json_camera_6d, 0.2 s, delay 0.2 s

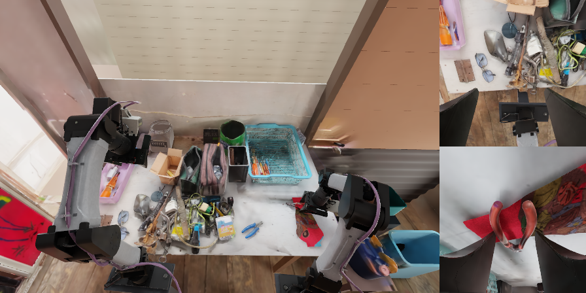R 410 296 915, -3 69 72, -34 67 -66, 51. L -302 56 647, 0 27 96, 100 8 -2, 87. Camera 885, 3 -68 -73
{"right": {"position": [0.410, 0.296, 0.915], "rotation": [0.938, 0.267, -0.220, -0.345, 0.670, -0.657], "gripper": 0.051}, "left": {"position": [-0.302, 0.056, 0.647], "rotation": [0.086, -0.959, 0.269, 0.996, 0.084, -0.022], "gripper": 0.087}}

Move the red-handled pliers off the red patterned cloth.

{"right": {"position": [0.411, 0.293, 0.914], "rotation": [0.938, 0.266, -0.221, -0.345, 0.677, -0.650], "gripper": 0.003}, "left": {"position": [-0.302, 0.056, 0.647], "rotation": [0.086, -0.959, 0.269, 0.996, 0.084, -0.022], "gripper": 0.087}}
